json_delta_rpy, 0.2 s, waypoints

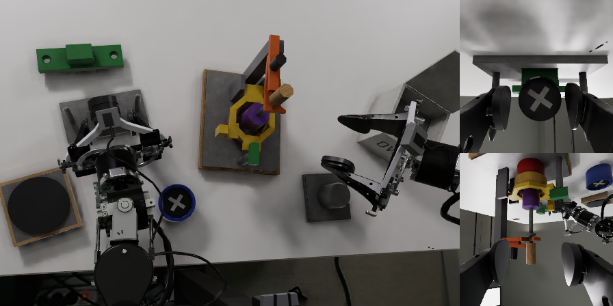R 259 -90 197, 40 77 -49, -88 47 1, 64. L 318 229 40, 79 20 -58, -24 97 0, 61. Camera 145 200 707, 17 -25 -95, -2 -97 25

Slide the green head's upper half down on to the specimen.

{"right": {"position": {"x": -0.1, "y": 0.1, "z": 0.0}}, "left": {"position": {"x": -14.9, "y": -3.4, "z": 46.6}, "rotation": {"roll": 0.9, "pitch": -1.1, "yaw": -0.4}}}
